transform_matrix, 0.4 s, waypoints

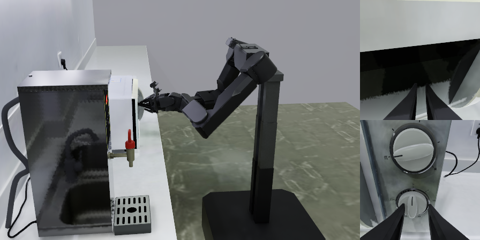R 667 -194 102, 100 1 -1, 1 -100 1, 34. L 669 -8 175, 94 -27 -20, -27 -96 0, 12. Base. Camera 646 1983 808, -8 -94 -34, -100 9 0
right matrix: 0.007 0.011 1.000 0.667 0.010 -1.000 0.011 -0.194 1.000 0.010 -0.007 0.102; gripper: 0.034
left matrix: 0.191 -0.274 0.942 0.669 -0.051 -0.962 -0.270 -0.008 0.980 0.004 -0.198 0.175; gripper: 0.012
base: 0.000 0.000 0.000

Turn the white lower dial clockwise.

right matrix: 0.007 0.015 1.000 0.667 0.000 -1.000 0.015 -0.190 1.000 0.000 -0.007 0.102
left matrix: 0.186 -0.268 0.945 0.675 -0.045 -0.963 -0.264 -0.005 0.981 0.007 -0.191 0.182
